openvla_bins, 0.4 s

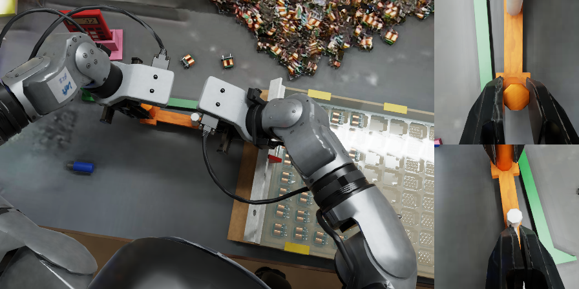R -17 -38 698, -70 -5 71, 30 -92 24, 3. L -104 -55 703, 43 29 85, -20 95 -23, 18. Camera 724, 0 -23 -97

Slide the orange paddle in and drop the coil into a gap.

134 127 124 128 128 128 138 128 128 128 128 128 128 0
